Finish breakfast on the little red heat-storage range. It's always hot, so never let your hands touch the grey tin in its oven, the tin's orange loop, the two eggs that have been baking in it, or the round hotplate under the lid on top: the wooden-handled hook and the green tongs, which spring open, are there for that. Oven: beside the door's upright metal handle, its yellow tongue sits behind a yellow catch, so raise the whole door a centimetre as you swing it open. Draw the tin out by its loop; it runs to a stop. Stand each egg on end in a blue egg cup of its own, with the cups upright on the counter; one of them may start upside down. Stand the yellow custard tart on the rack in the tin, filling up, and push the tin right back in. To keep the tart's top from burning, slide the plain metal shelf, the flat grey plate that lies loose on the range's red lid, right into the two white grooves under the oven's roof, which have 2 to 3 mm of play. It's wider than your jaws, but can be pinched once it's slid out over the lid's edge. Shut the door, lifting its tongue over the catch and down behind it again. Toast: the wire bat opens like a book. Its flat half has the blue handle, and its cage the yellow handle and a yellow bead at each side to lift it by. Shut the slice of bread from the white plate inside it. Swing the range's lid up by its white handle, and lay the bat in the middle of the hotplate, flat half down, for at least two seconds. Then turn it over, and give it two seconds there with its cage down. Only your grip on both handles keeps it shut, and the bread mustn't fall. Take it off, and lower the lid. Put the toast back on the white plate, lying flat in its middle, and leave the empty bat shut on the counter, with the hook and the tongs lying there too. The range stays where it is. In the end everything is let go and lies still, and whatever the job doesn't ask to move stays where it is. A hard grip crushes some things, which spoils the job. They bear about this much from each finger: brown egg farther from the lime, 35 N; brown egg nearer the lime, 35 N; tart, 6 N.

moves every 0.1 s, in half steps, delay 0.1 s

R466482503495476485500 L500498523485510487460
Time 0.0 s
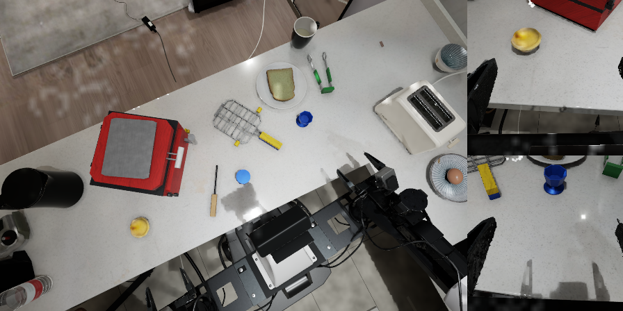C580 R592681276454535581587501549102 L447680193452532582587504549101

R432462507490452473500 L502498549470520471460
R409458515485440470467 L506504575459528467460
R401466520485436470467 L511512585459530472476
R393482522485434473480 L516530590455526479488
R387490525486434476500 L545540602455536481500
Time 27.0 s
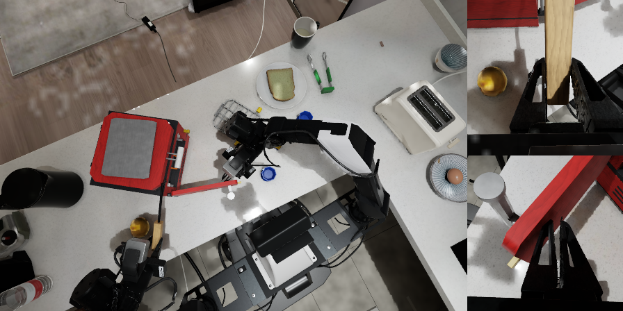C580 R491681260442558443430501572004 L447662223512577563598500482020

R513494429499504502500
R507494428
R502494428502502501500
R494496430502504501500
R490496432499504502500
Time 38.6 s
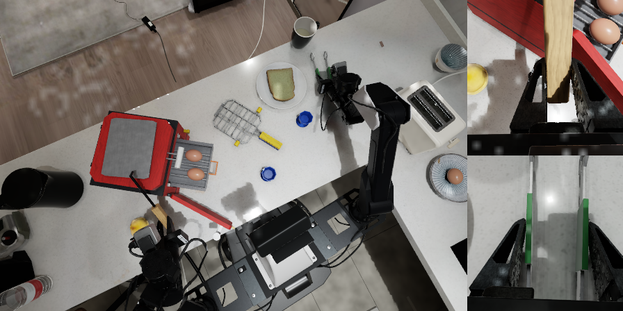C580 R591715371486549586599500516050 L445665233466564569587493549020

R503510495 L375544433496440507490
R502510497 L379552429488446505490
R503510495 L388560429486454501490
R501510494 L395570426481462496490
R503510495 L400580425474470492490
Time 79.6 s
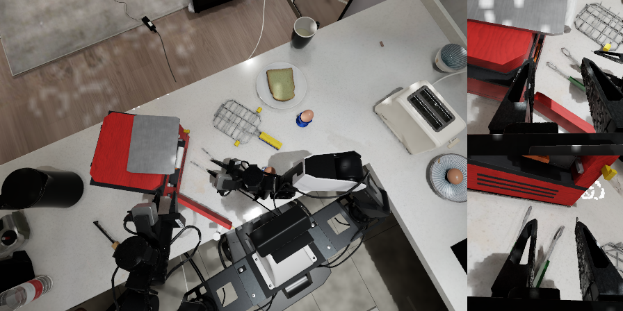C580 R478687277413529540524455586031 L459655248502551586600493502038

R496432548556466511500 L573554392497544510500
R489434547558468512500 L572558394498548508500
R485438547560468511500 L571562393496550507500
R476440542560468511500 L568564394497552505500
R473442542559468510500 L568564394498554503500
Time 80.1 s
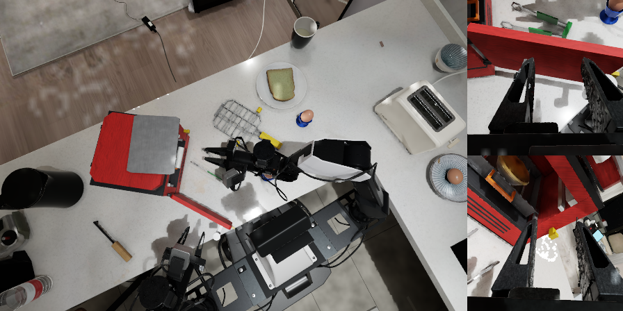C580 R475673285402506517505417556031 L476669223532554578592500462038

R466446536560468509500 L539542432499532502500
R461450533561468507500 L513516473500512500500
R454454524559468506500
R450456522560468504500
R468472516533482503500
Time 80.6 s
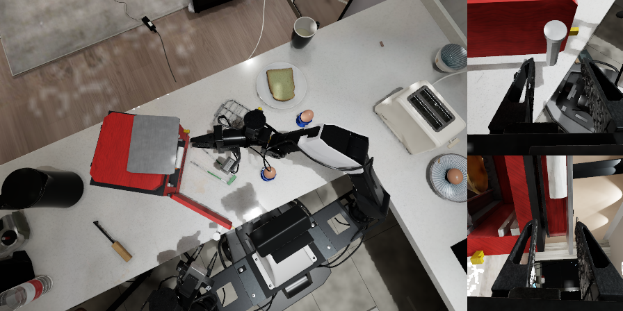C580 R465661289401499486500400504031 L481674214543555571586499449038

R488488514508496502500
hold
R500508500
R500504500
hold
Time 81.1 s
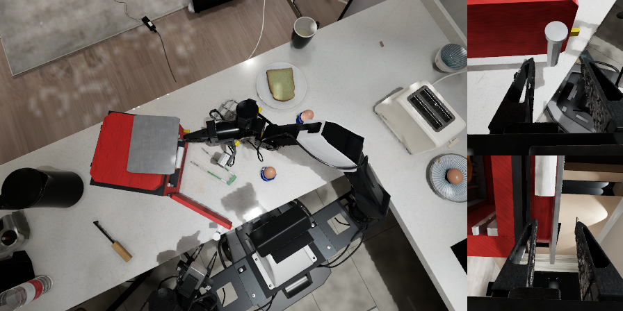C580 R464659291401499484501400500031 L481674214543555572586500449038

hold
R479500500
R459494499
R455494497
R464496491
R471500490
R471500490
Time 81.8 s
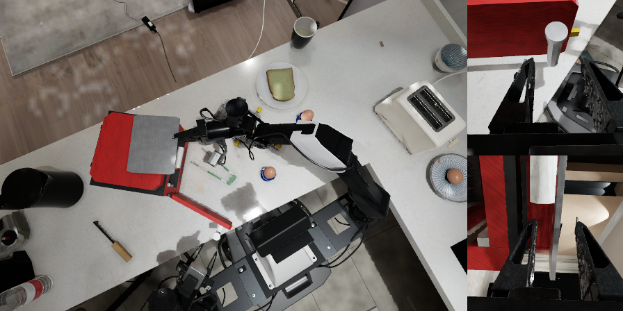C580 R456659291401499484501400501031 L481674214543555572586500449038

R482498492500500500470
R490498494500500500470
R498496496500500500483
R498500496
R498500496
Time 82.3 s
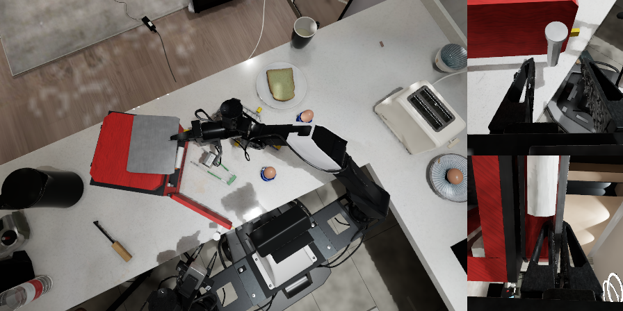C580 R454659291401499484501400501005 L481674214543555572586500449038

R498500496
R498500496
R498500496
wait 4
R514488496
R527478493
R563474487500504500496
R591478483501508503496
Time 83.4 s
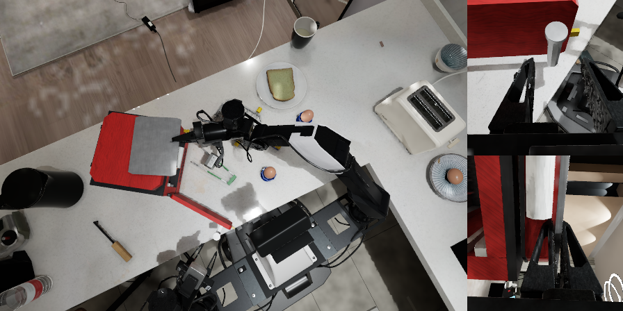C580 R458659289401501485499400501005 L481674214543555572586500449038

R609478479501510503496
R614478482501510503496
R616478483501510503496
R616478483502510504496
R608490481501508498496
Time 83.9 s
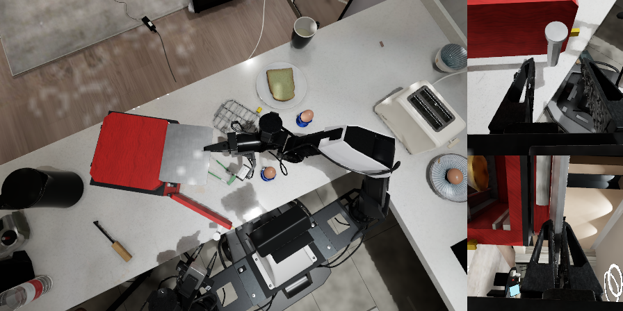C580 R483658282400502491498400501005 L481674214543555572586500449038

R600502479500506496496
R562532480501504491496
R528560484500504488496
R490566494500504493496
R470568497
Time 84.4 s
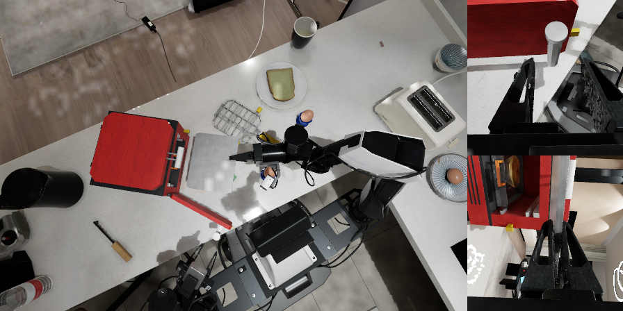C580 R495669277401511494489401503005 L481674214543555572586500449038

R457558503501500505496
R452546507503500511496
R452528512505500519496
R456522509503500523496
R474510508503502515496
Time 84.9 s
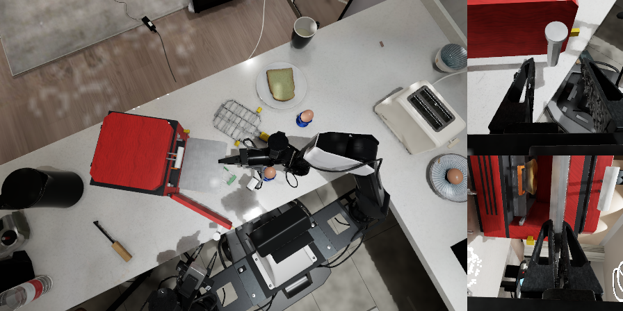C580 R484681277400503494497400502005 L481674214543555572586500449038

R490502506502502508496
R499484506501500505496
R499478506503502506496
R500480507501502505496
R500480507503502506496
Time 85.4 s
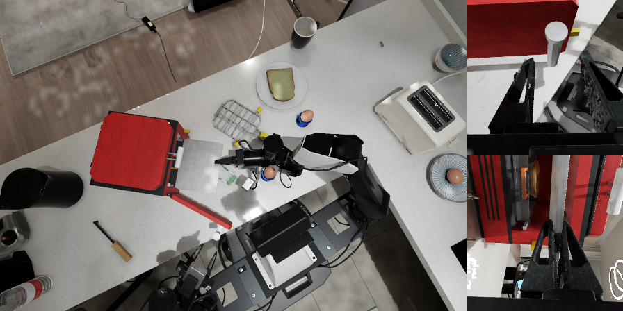C580 R483683277400503493497400502005 L481674214543555572586500449038

R500482507
R500490504
R500496504
hold
hold
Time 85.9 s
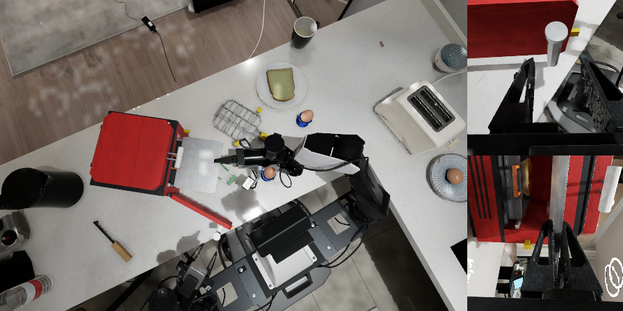C580 R483681278400500494500400501005 L481674214543555572586500449038

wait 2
R493496500
R483494502
R478496501
R477500500
R476506498
R474508497
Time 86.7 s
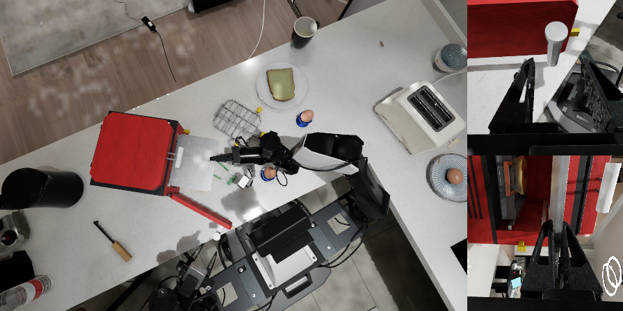C580 R479680279400500495500400500005 L481674214543555572586500449038

R484504496
R491502495
R498502496
R498502496
R500502496
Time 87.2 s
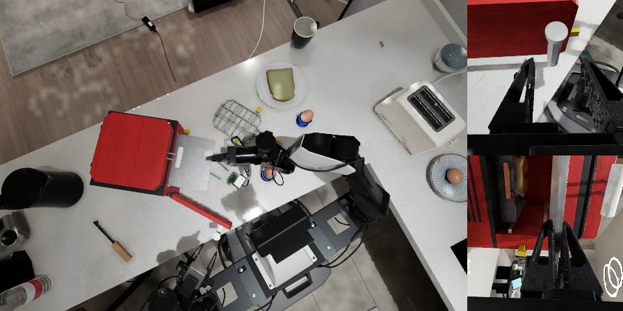C580 R476680279400500494500400501005 L481674214543555572586500449038

R500502496
R499502497
R499502497
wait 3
R488502500499500502496
R478502501
R466502503
R460502505
R455500506
R453502505
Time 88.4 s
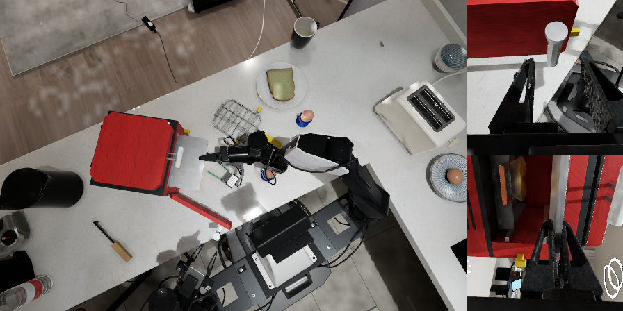C580 R469680280400500494500400501005 L481674214543555572586500449038

R450502506
R450502506
R453502505
R455502506
R460502505
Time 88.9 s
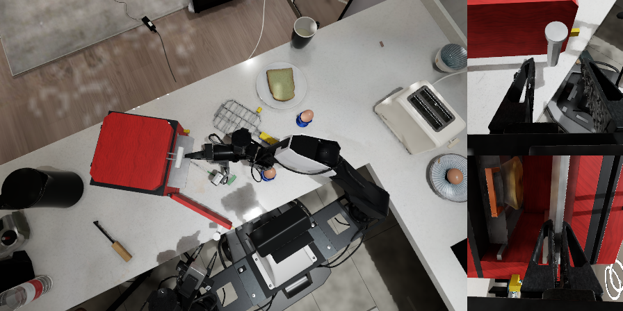C580 R457680282400499494500400501005 L481674214543555572586500449038

R466502503
R480502502500498500518
R491500499500498500518
R498502499498498499513
R501510498
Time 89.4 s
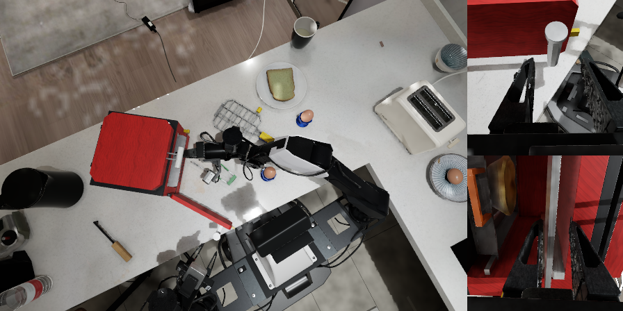C580 R453679283400498494502400500022 L481674214543555572586500449038

R502510501
R502510501
R502510501
R500510500
R500506500
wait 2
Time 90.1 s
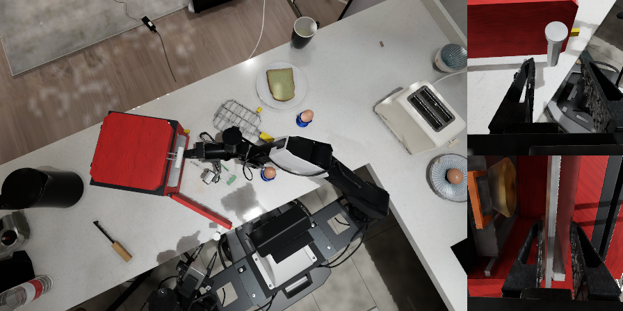C580 R453679283400498493502400501022 L481674214543555572586500449038

hold
R517502498
R534504497
R545504498
R547498502
R531496495502502501479
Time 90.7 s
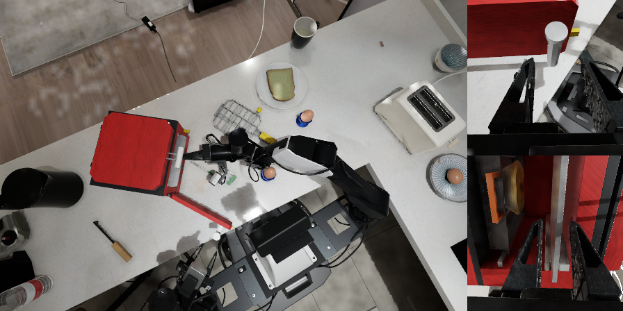C580 R460681281400499493501400501022 L481674214543555572586500449038

R514494487502502501479
R494494483502502501491
R479494481
R470494488
R465498496
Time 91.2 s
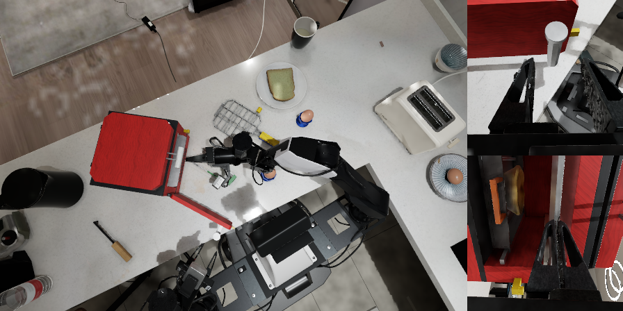C580 R459680278400499493501400501000 L481674214543555572586500449038

R464498502
R463500504
R466498503
R468500503
R474498501
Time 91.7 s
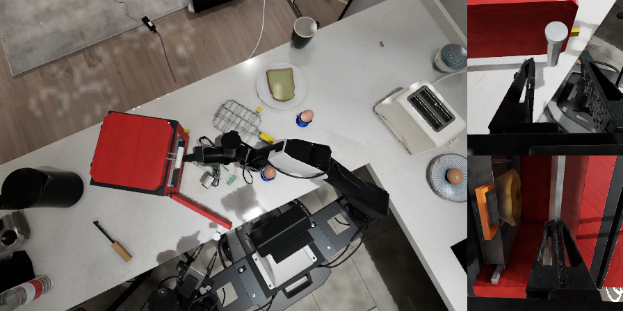C580 R451680280400499494501400501000 L481674214543555572586500449038

R477498500
R485498498
R493498500
R493498500
R493498500
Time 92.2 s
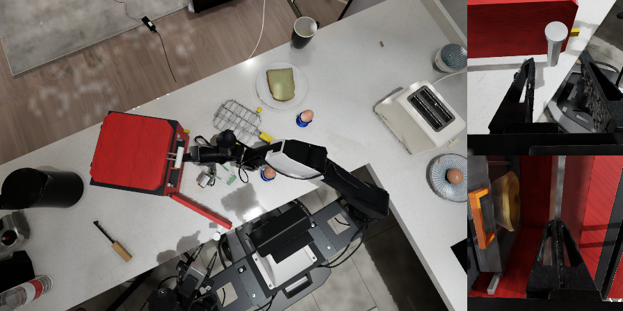C580 R449681280400499492501400501000 L481674214543555572586500449038

R493498500
R493498500
R493498500
R493498500
R493498500
R493498500
R493498500
R493498500
R493498500
R525498496 L511514518
R560498493499504502500 L521528535
R577494514481518501500 L522536534
R573482542466534503500 L518532524
R570482563459546507540 L513522521
R572486567455548506540 L512520519
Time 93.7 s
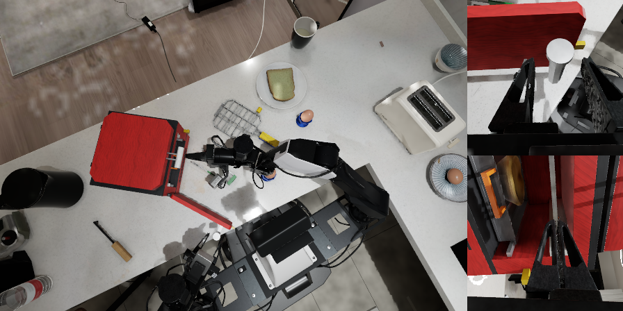C580 R463680285401498514505403522010 L485679221543554572586500449038

R574494568453550505540 L507514511497500501471
R578496570454550504540 L503508502497500501471
R581502567454550504540 L500502500500500500482
R585504569453550505540 L499500502500500500494
R589508570453550505526 L499500502500500500494
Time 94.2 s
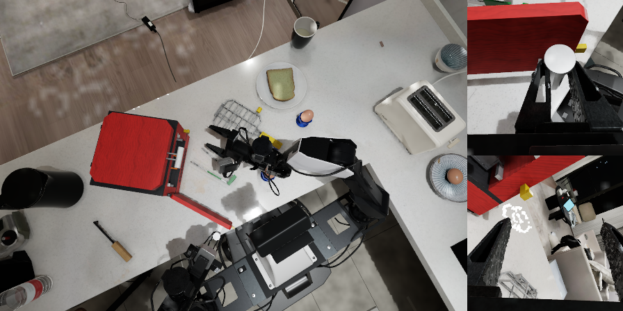C580 R482681302416510554526421556090 L486681222544555571586500448015

R592514569454550504511 L499500502500498500494
R596520569454552504500
R597522567453552505500
R597524567455552506500
R600524567457552507500
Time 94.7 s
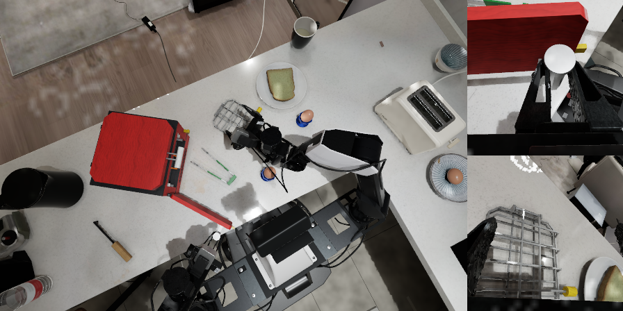C580 R504688318445536575558452566101 L486681222543555571586500448015

R598524566457552507500
R597522567457554507500
R595520568458556508500
R595520568460556509500
R592524564459554511500
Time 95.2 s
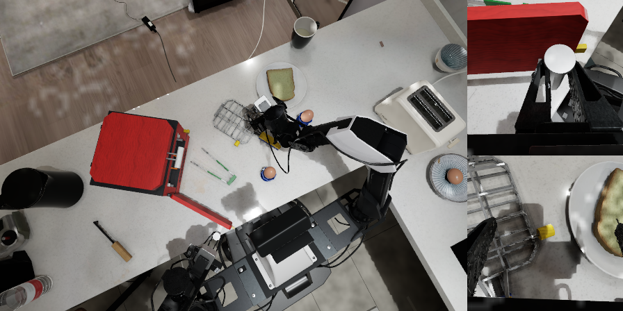C580 R528698332477565573588482545101 L486681222543555572586500448015

R592524564459554511500
R590524565460556509500
R589528562460556509500
R554518542476532505500
R524506523493510500500
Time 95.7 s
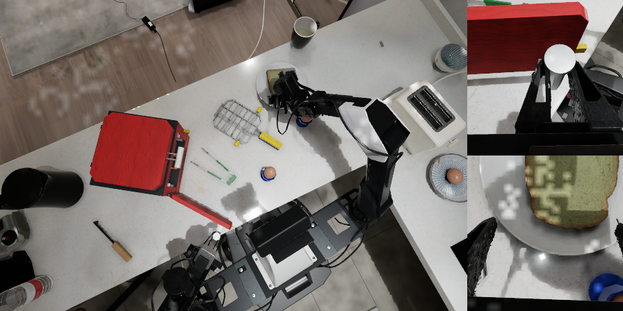C580 R548704345498585553600499506101 L486681222543555572586500448015

hold
hold
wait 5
L508500509500496500490
L516500521500492500490
L530502540502482501490
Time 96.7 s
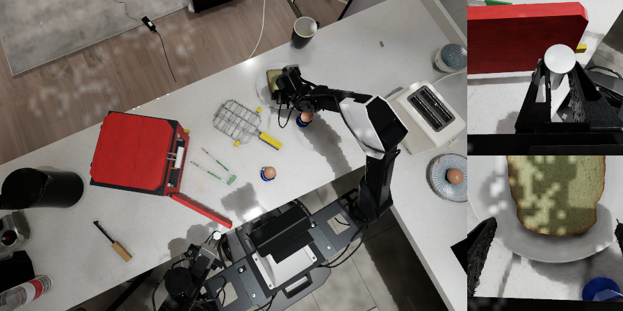C580 R548704346497585553600500506101 L487681224541555573587499451015

L541502558502474501490
L542502572502470501490
L539502577502470501490
L529500581502470501490
L523500585502470501490
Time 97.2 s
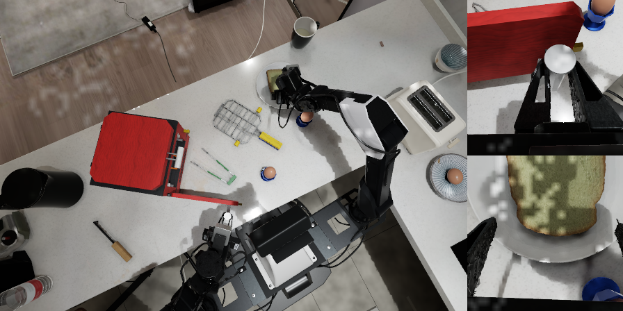C580 R548704346497585553600500506101 L495681241519553582597500477016

L515498587502470501490
L509496588502470501490
L500492588503470499490
L495488589503470499490
L486484589504470500490
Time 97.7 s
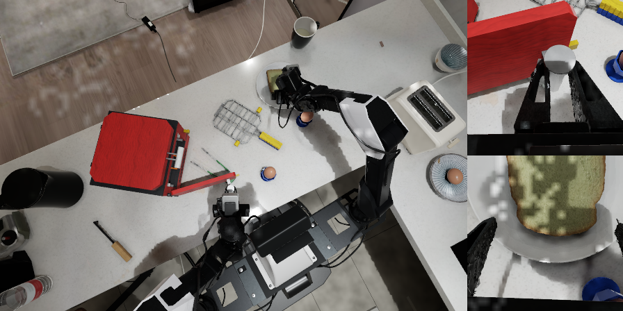C580 R548704346497585553600500506101 L495681261494553585600501507016

L479480589504470500490
L472478585504470500490
L464476583504470500490
L458478577504470500490
L453480574504470500490
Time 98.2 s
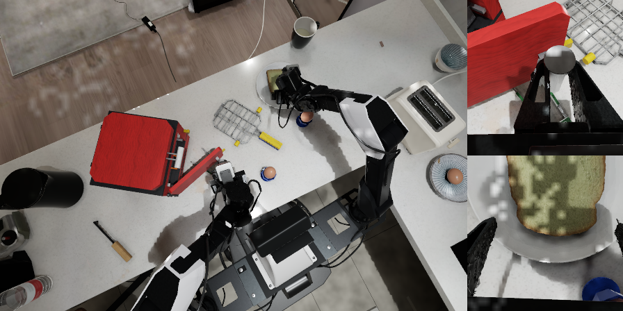C580 R548704346497585553600500506101 L487678280469551580593501536016

L445484568504468500490
L440488560504468500490
L445488547503470502490
L451488537502472501490
L468486523502480501490
